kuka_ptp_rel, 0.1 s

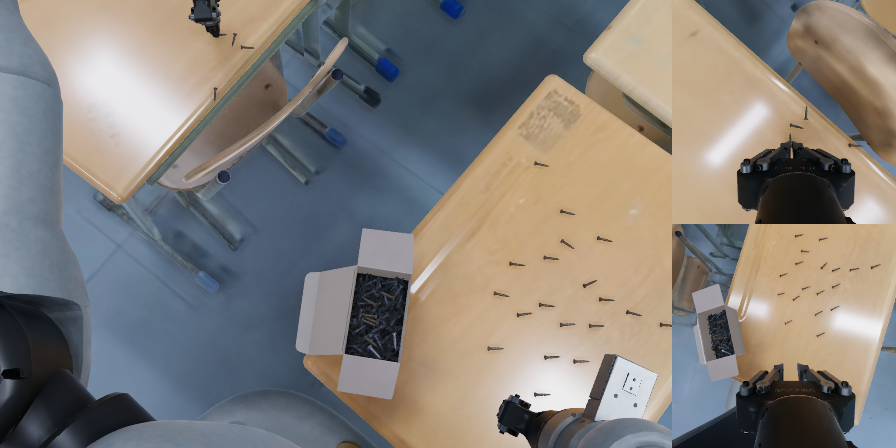R joints -30 38 -32 134 140 -37 84, 278 -98 144, 12 21 -97, 29 -94 -17, 20. L joints 151 43 -39 -54 -82 11 42, 464 572 12, 2 -2 -100, -71 -70 0, 5. Camera 107 20 1029, 23 20 -95, 65 -76 0

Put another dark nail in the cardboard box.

R: GRIP(20.1)
L: PTP_REL {A1 -1.19, A2 -0.23, A3 0.46, A4 -0.75, A5 0.44, A6 0.35, A7 0.16}
L: GRIP(0.0)
